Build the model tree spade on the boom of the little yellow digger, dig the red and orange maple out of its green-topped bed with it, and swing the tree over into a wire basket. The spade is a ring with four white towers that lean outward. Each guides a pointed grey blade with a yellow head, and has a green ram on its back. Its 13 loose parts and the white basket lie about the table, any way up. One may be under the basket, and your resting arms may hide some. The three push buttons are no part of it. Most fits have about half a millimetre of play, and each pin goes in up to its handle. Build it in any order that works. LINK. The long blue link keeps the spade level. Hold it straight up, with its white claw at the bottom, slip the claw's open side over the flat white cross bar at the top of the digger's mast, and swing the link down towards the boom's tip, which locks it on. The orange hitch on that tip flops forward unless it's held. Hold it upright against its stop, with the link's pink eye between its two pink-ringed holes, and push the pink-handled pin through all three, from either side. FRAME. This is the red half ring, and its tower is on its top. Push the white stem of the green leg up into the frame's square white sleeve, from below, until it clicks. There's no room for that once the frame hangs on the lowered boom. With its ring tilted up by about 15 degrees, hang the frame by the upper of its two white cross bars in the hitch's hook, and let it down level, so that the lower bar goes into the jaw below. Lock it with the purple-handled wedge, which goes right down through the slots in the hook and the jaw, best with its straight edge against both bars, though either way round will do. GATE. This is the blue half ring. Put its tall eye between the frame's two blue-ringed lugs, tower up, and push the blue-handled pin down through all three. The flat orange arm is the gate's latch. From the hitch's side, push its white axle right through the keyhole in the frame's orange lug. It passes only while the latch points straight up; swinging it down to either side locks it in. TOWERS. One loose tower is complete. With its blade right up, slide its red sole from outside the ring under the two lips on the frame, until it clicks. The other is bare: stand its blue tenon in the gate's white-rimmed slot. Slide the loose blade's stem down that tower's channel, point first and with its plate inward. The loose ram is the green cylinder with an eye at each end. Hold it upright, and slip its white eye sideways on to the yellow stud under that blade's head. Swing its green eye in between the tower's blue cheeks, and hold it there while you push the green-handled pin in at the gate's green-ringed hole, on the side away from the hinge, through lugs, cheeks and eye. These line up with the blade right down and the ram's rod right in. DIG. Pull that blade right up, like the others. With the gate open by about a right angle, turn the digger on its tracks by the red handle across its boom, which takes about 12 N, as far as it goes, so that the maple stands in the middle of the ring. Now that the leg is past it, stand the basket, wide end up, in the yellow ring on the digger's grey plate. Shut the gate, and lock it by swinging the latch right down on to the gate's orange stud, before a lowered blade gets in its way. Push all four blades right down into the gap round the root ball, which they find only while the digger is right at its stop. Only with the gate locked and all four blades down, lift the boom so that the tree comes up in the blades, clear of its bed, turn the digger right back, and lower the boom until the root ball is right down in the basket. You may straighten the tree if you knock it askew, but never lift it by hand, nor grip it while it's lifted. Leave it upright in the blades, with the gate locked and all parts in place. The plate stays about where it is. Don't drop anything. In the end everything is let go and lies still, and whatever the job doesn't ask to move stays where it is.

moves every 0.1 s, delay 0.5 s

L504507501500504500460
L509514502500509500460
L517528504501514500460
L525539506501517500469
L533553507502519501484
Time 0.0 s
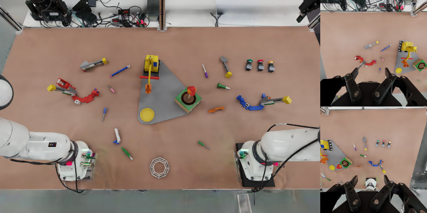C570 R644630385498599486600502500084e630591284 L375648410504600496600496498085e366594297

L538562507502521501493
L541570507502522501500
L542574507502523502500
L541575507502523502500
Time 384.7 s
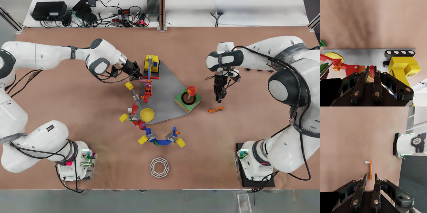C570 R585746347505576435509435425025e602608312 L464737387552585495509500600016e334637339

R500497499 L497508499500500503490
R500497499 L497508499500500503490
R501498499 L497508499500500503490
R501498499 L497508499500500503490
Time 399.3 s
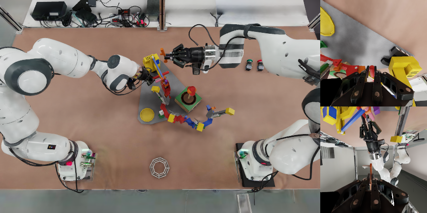C570 R499669378400506500499498400006e611595293 L484737384545586523455500589016e386609320

L538497506501494496490
L539497507501495496490
L540496507501496496490
L541496508501496496490
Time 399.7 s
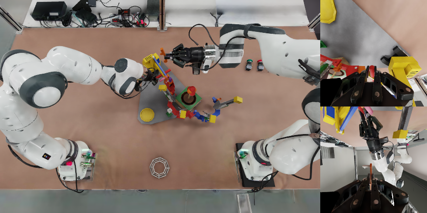C570 R498669378400506501499498400006e611595293 L488737385541587529443499582016e397609313

L540496507501497496490
L541495508502496496490e530515491
L543495509502496496490e532516490
L544495509502497496490
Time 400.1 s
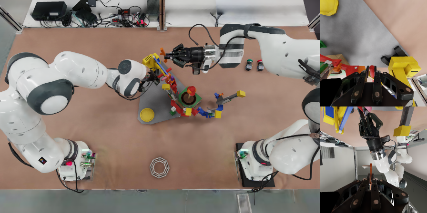C570 R498669378400506501499498400006e611595293 L490737386539586531438499579016e402609309

L541495508502499497490
L539495507502501497490
L538495507502502497490
L538495507502502497490
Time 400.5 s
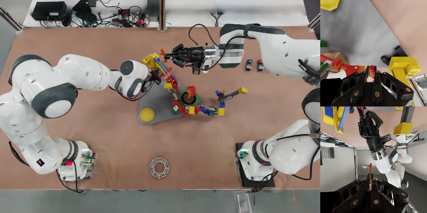C570 R498669378400506501499498400006e611595293 L492737386538586533434500575016e406610307

L538495507502502497490
L538495507502502497490
L538495507502502497490
L538495507503502497490
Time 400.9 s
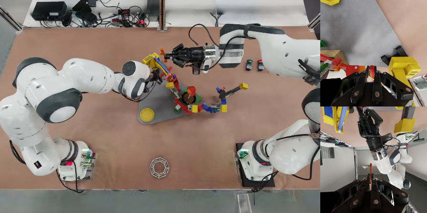C570 R498669378400506501499498400006e611595293 L492737387537586534432500574016e408610305

L532496505502502497490
L526497504502502498490
L518498503501501498490
L510499501501501499490
L505500500e507503495
L500500499500500500490e507501494
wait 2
L500500499500500501514
L500501499500500501512
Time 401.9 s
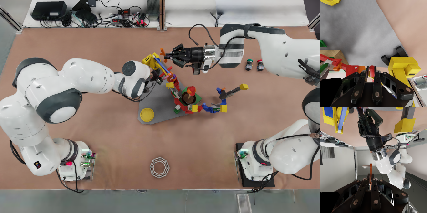C570 R498669378400506501499498400006e611595293 L492737387537586534432500574016e409610305

L500501499500500501512
L502500498
L507499496
L507498497
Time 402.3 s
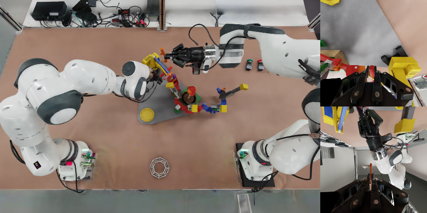C570 R498669378400506501499498400006e611595293 L492737387538586534432500574016e409611304

L507498498
L505498500
L504498502
L502498503
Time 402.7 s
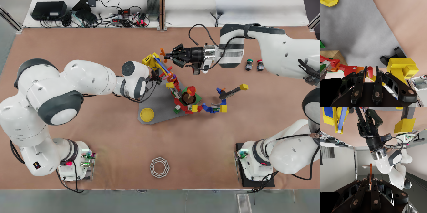C570 R498669378400506500499498400006e611595293 L491737387536586535432500573028e410611304

L502499502
hold
hold
hold
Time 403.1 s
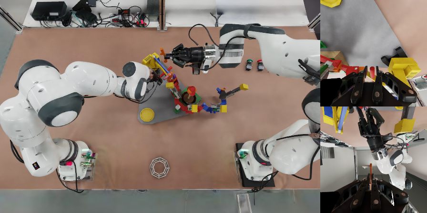C570 R498669378400506500499498400006e611595293 L492737386537587534432500573028e410611303

hold
L497494498
L494487495
L490477491
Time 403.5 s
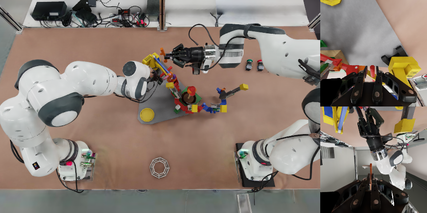C570 R498669378400506500499498400006e611595293 L493737386537586534432500573028e410610302

L486468486
L482455479500503500500
L478446474499504500500
L475432470498508500500e447459457
L472423469498510501500e433458458
L473415470498513501500
L475412470498514501500
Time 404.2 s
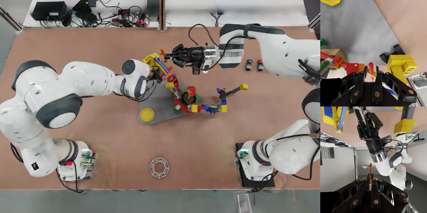C570 R498669378400506500499498400006e611595293 L491731387537586535432499574028e407607299

L477412473497514500500
L480412476497514500500
L485413480497514501500
L490412485498515501500
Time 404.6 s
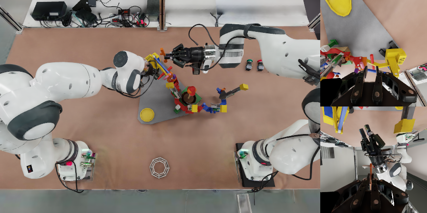C570 R498669378400506500499498400006e611595293 L488714384539586533438498578028e398599291

L494412493500517502500
L496413499502518503500
L499420503502519504500
L503426505502519504500
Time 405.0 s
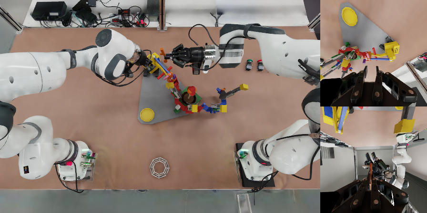C570 R498669378400506500499498400006e611595293 L483687379543587524451500587028e376592286

L510440506502519504500
L517452507501519503500
L522479509501516503500
L525500512502513504500
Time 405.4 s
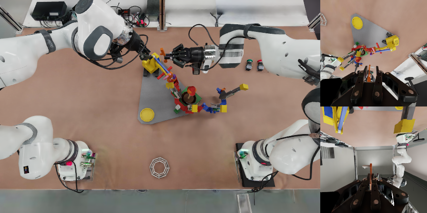C570 R498669378400506500499498400006e611595293 L481657375547588512470503595028e364591284

L524516512502509504500
L520523511501507504500
L512517509501503503500
L505510508
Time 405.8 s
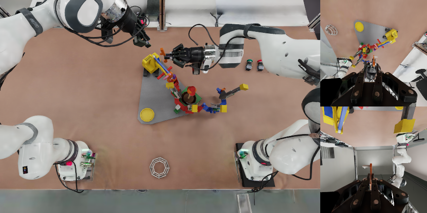C570 R498669378400506500500498400006e611595293 L483639374548588502491503600028e367591285

L500502507
L497499505
L497499505
L497500504
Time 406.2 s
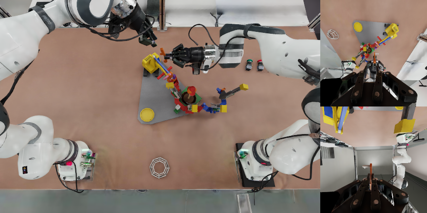C570 R498669378400506500500498400006e611595293 L490644375546589497502502600028e376592287

L497501503
L498501502
L499502501
hold
